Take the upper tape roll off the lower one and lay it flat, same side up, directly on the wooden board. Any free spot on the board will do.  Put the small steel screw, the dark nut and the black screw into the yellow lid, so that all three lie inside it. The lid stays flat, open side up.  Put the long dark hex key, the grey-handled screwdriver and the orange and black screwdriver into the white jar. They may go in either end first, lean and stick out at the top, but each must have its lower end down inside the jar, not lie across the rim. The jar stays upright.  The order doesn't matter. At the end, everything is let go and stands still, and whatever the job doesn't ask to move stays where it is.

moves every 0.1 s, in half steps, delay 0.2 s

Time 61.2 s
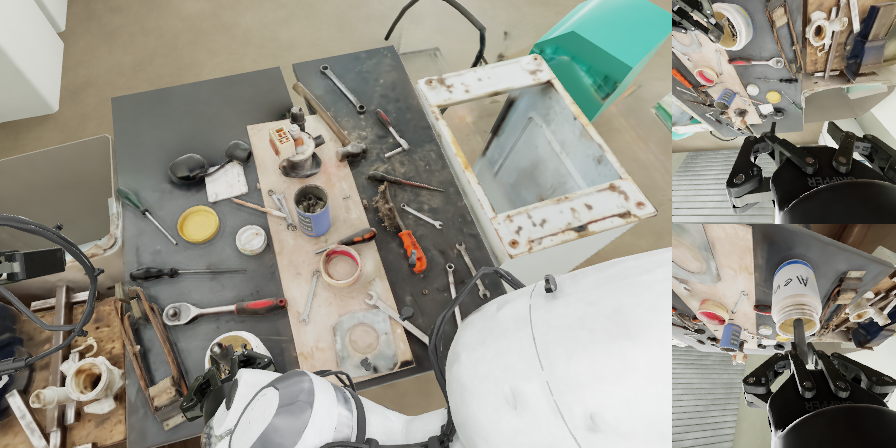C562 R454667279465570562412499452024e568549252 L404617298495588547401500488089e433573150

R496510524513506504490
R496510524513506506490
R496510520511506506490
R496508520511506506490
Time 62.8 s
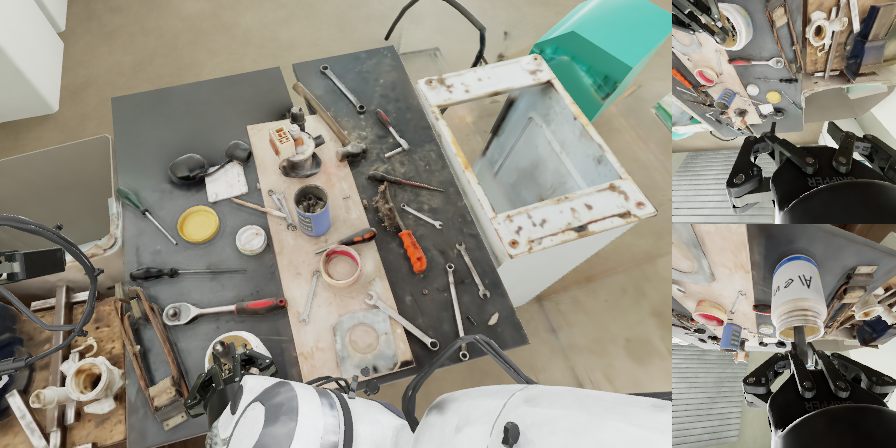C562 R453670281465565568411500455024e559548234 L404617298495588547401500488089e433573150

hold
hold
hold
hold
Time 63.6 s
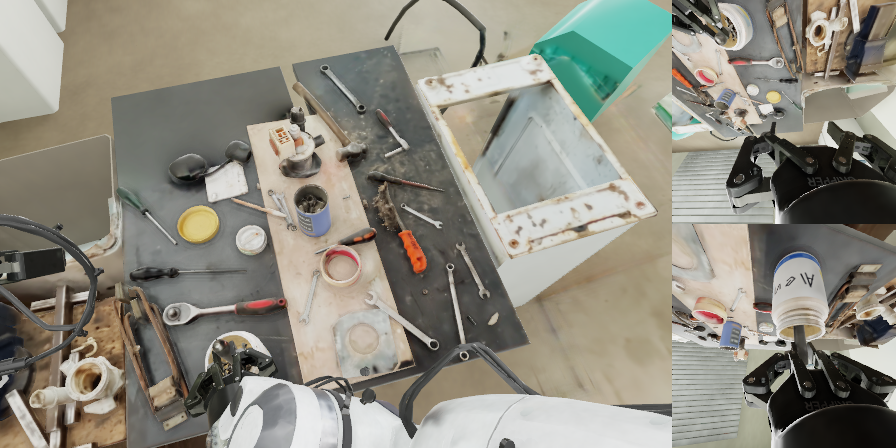C562 R453670282465564568411501454024e559548233 L404617298495588547401500488089e433573150

R501500496496500501510
R504494493
R509488492
R516472482e554500587
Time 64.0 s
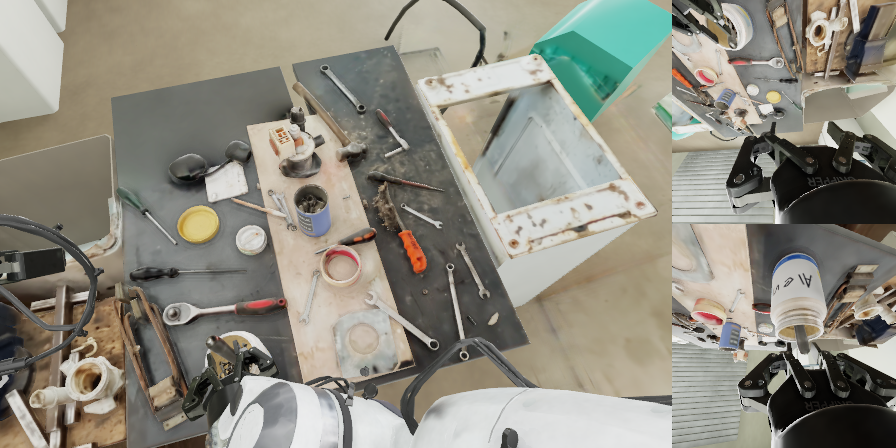C562 R453670281465565567411499454039e560548235 L404617298495588547401500488089e433573150

R522460469e570504602
R529446467497500495500
R535434471494502492500
R545440491487510487500
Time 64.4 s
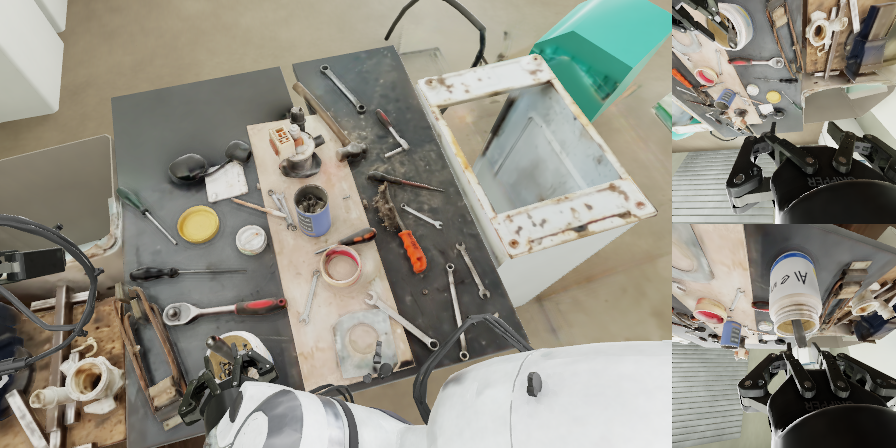C562 R453664278464563568411498455039e566548245 L404617298495588547401500488089e433573150

R554452507482518486500
R563472527474526483500
R567486539470532482500
R567492547468534481500
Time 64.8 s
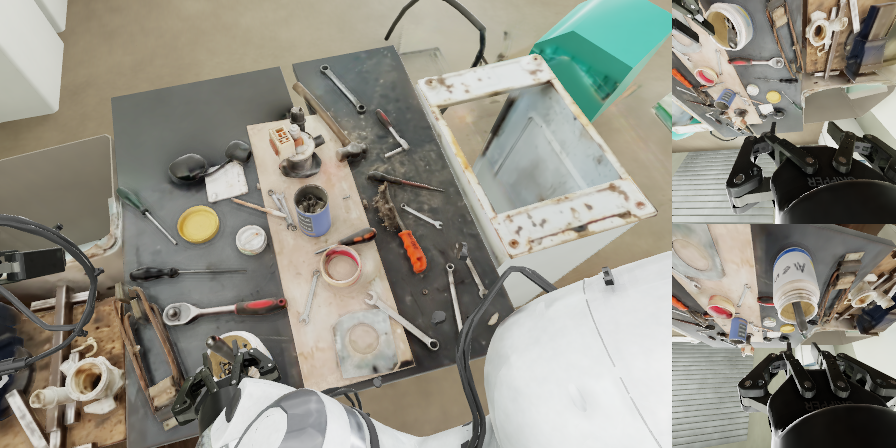C562 R458655280470569566407496463039e577550258 L404617298495588547401500488089e433573150

R564494548466536483500
R560500549465536485505
R559504546463536486505e524508512
R559512546464536488507e520506509
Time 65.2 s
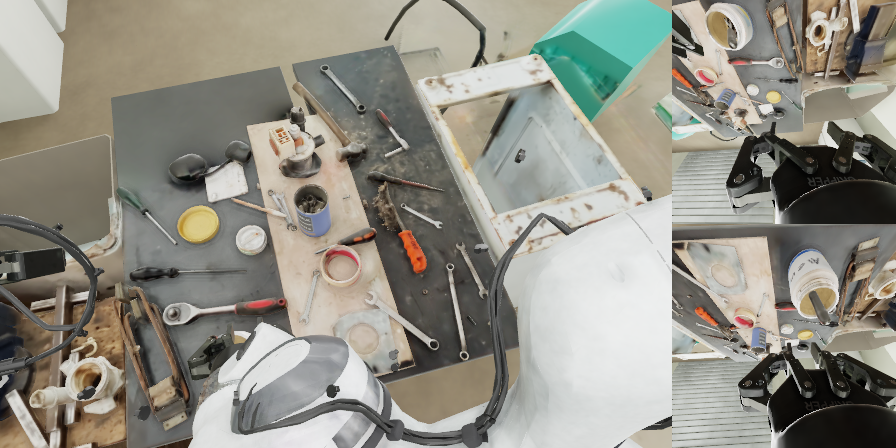C562 R466654290486580558402496483039e585553265 L404617298495588547401500488089e433573150

R557516546463536490500
R557522546463536492500
R555526543462534494500
R554528541461534496500
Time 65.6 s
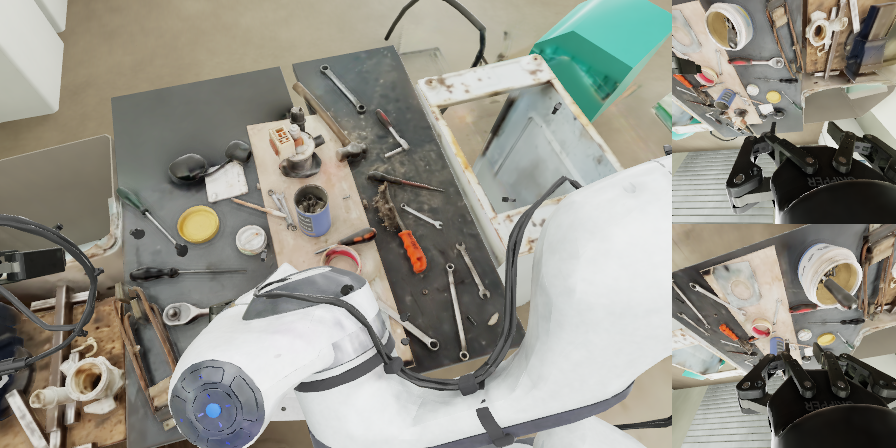C562 R474655298497589546400496502045e588555267 L404617298495588547401500488089e433573150

R552528540462534500500e518512516
R548528539461536502505e520514517
R546526540462536507505
R540526540463534511507
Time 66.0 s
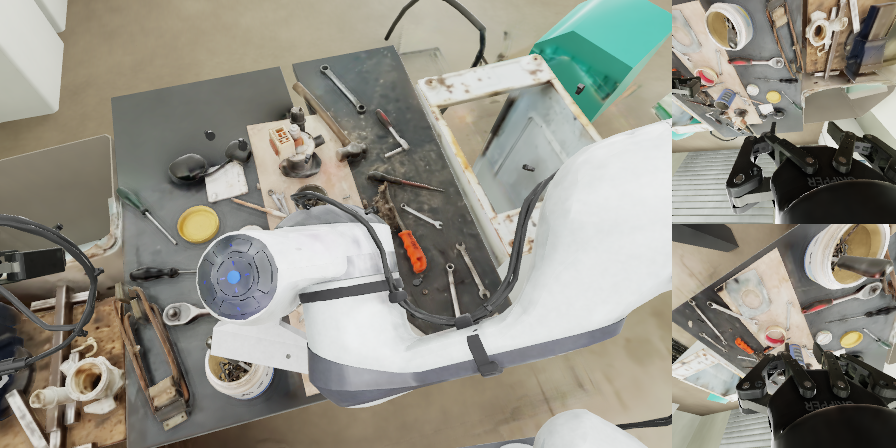C562 R482661308505595530403498522045e591558271 L404617298495588547401500488089e433573150

R537526541462534513500
R535528541463534516500
R533526542464536520500
R530526543465536522500
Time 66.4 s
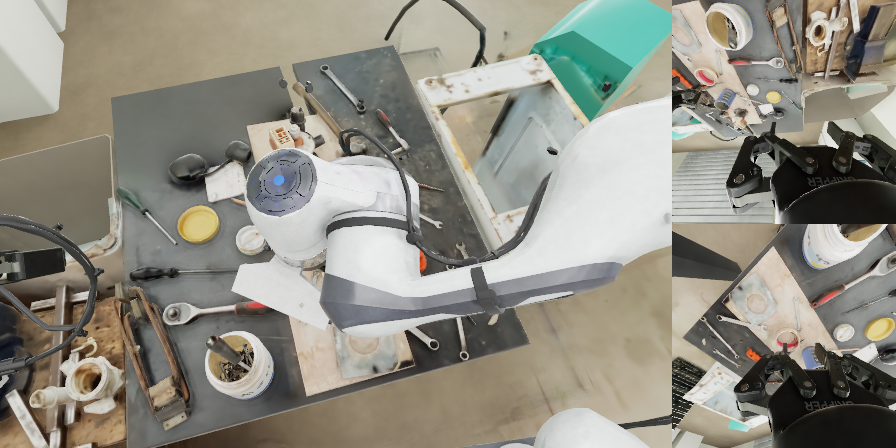C562 R492668318505599511410500545052e597562276 L404617298495588547401500488089e433573150

R528524545465536524500e543534522
R527524547467538525500e546536521
R526524550471538526500
R525522552472538529500
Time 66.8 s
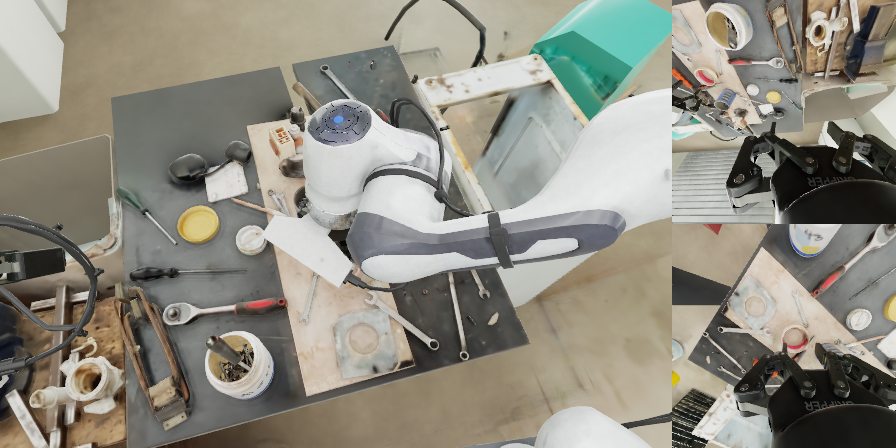C562 R500675326496600495422500562052e604568280 L404617298495588547401500488089e433573150

R525522554473538531500
R524520556474538534500
R523520558476540534500
R523518560478540537500
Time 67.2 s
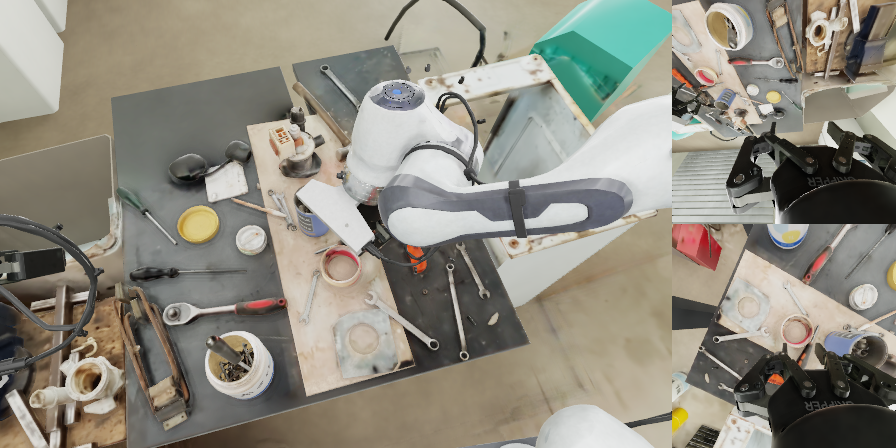C562 R507683335483597485436500577052e612575284 L404617298495588547401500488089e433573150

R520516561480538536500
R508502547486528529500
R502502540490522524500
R497502537493518521500
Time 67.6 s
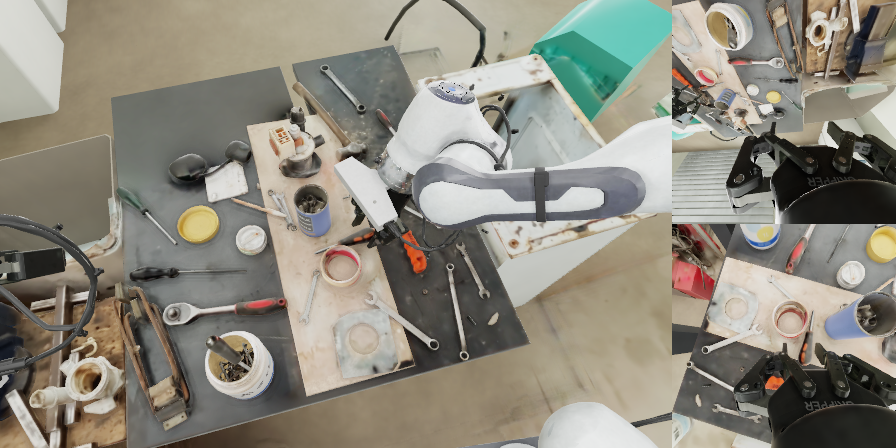C562 R513690343466592480451501587052e620584286 L404617298495588547401500488089e433573150

R497502537494516517500
R497492530498512514500
R493490527498508512500
R492490525501506509500
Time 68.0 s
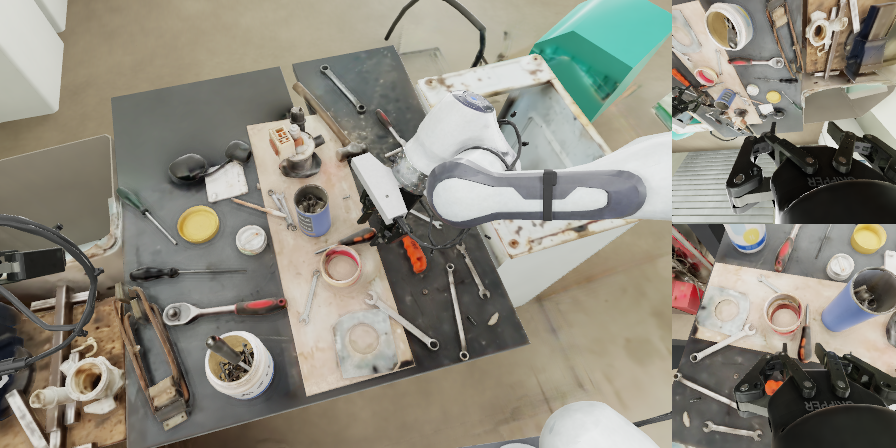C562 R514695345459589480458501591052e624590287 L404617298495588547401500488089e433573150

R494490525501504509500
R494492525502504507500
R494492525502504507500
R491492527504502506500
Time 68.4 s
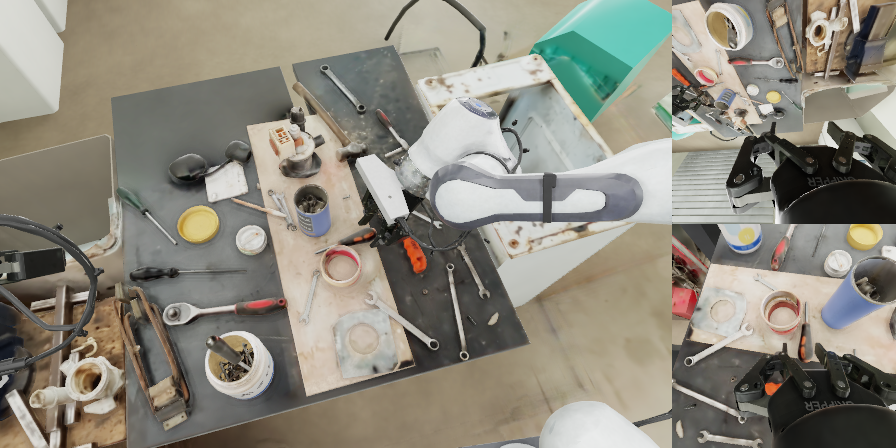C562 R515698345456587479460502592052e626593288 L404617298495588547401500488089e433573150

R491492527504502506500
R491488527505500504500
R491484527505500504500
R493478529507500504500
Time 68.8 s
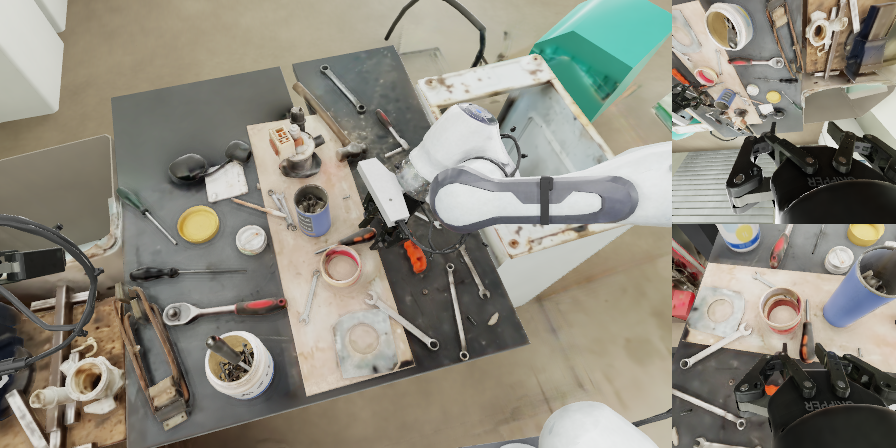C562 R515700345455587479461502592052e626594288 L404617298495588547401500488089e433573150

R493476529507500504500
R495474530507500504500
R495474528507500504500
R496476524
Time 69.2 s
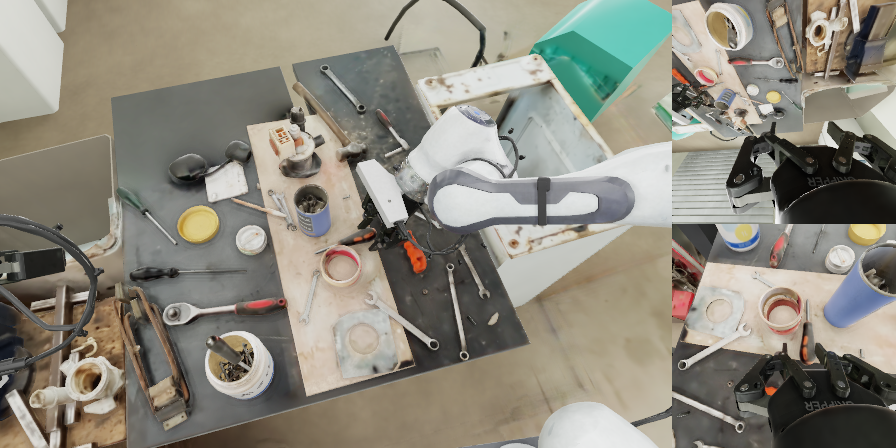C562 R514701346455587479461502592052e625595289 L404617298495588547401500488089e433573150

R496480513
R497486503
R501492498
R503496497
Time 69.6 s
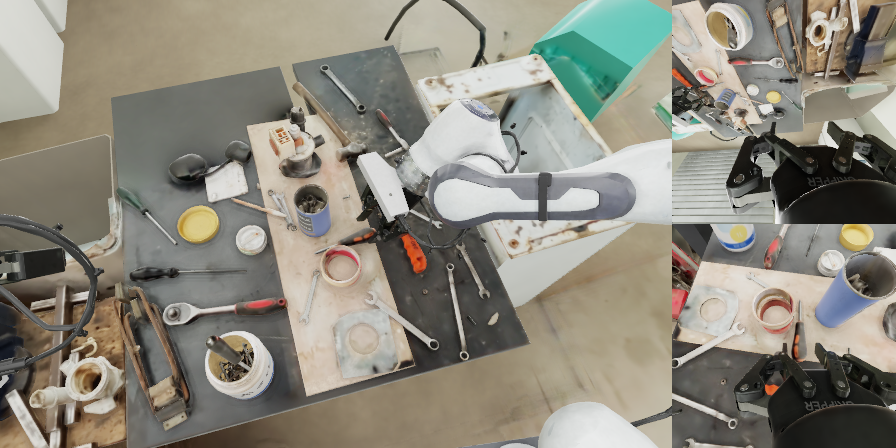C562 R513698349453586482461499592052e625594289 L404617298495588547401500488089e433573150

R505500497
R505500497
R507500498
R507500498
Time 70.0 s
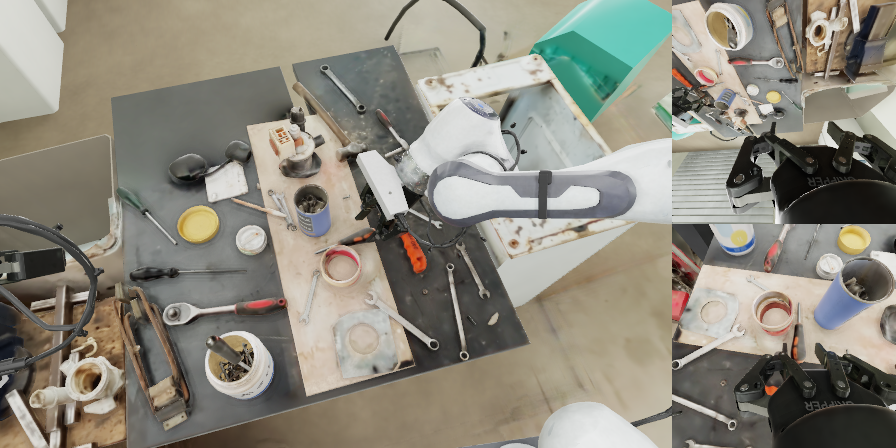C562 R513698349452586481461499592052e625594289 L404617298495588547401500488089e433573150

R507500498
R507500498
R505500497
R505500497
R504502495
R502502494
R502502494
R501502496
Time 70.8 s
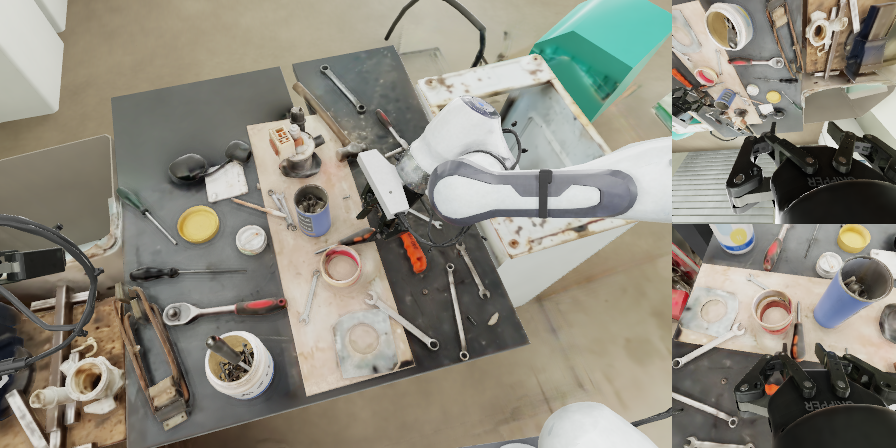C562 R514698349453586482461499592052e625593289 L404617298495588547401500488089e433573150

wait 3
R497506503498502499500
R494510504498504499500
R491512508
R487514508500506500506
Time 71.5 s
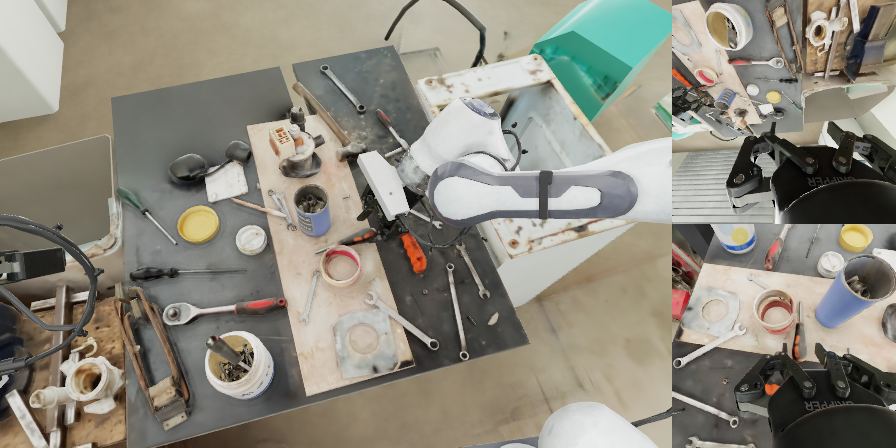C562 R514698349453586481461499592052e625593288 L404617298495588547401500488089e433573150

R482516511500508500506
R479516512500508500506
R480518510500506500500
R482520511500506500500
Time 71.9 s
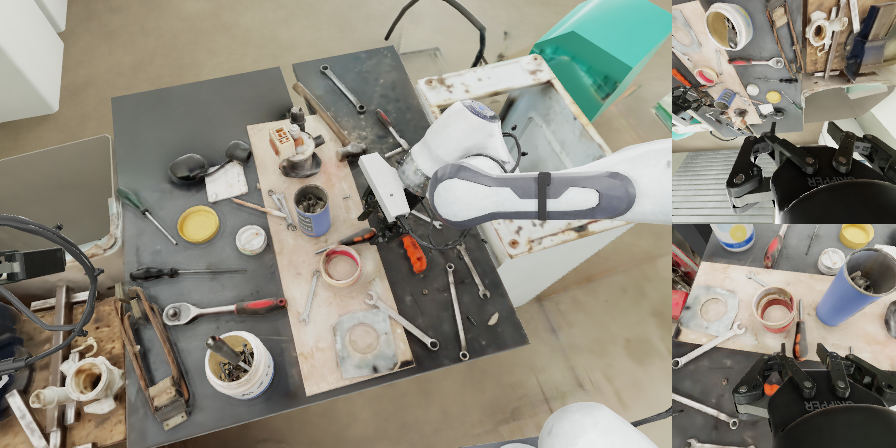C562 R514700349453586481462499593058e624594289 L404617298495588547401500488089e433573150

R484518512500506500500
R486520512
R486520512
R485520514
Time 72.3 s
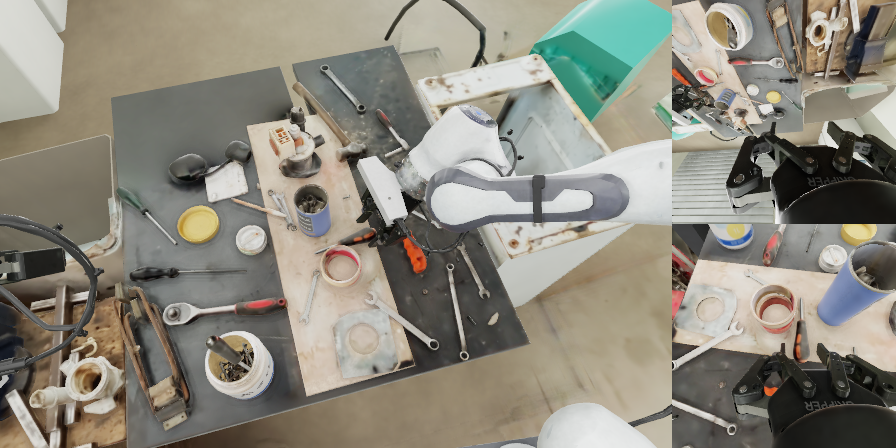C562 R514702348453586481463500593058e624594290 L404617298495588547401500488089e433573150

R483522513
R483524513
R482522515
R482524515
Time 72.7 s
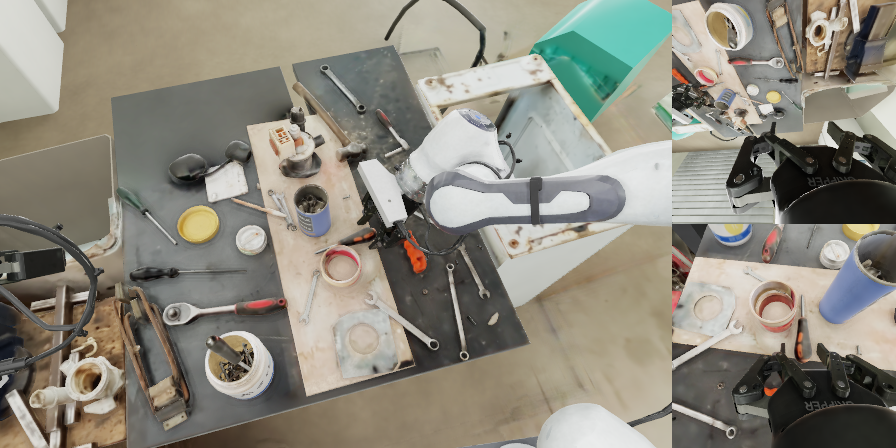C562 R514704348453586481463500593058e623594290 L404617298495588547401500488089e433573150

R480524517
R480524517
R480526517
R480528517
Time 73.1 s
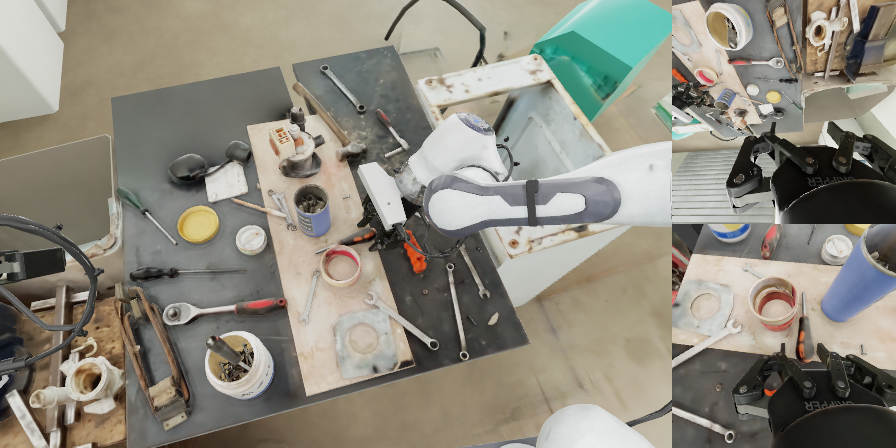C562 R514707348454587481464501593058e623595291 L404617298495588547401500488089e433573150

R480524517
R480524517
R480524517
R479526519
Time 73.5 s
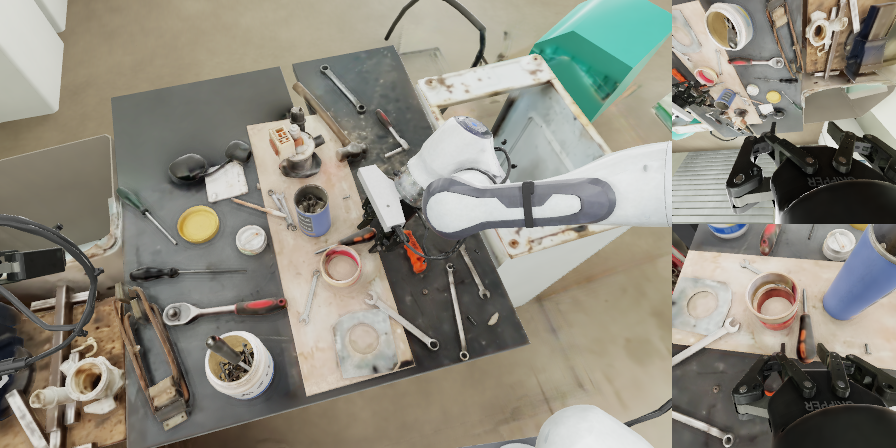C562 R515709348454587481464501593058e622595292 L404617298495588547401500488089e433573150

R477528520
R477530520
R500500500500500500500
R500500500
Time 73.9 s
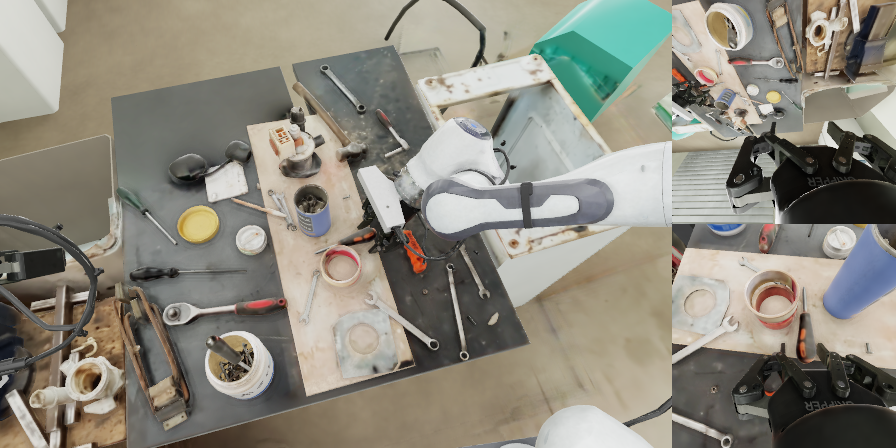C562 R515709348454587482464501593058e622595292 L404617298495588547401500488089e433573150

hold
hold
R494496498
R492490498e498496499
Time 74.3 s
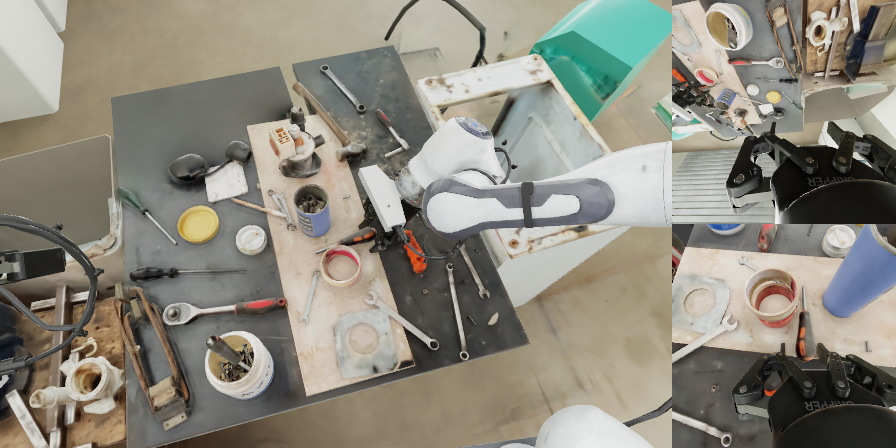C562 R515709349454587482465501594058e622595292 L404617298495588547401500488089e433573150

R492492499500500500460e498496499
R494494500500500500460
R496496499500500500460
R496496499500500500460
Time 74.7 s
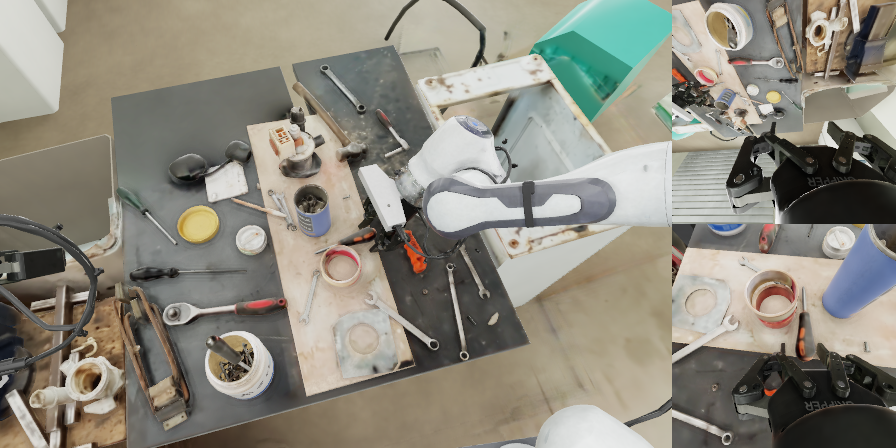C562 R515709348454587482464501593051e622595292 L404617298495588547401500488089e433573150

R497498497500500500468
R496498499500500500468
R496498499500500500468
hold
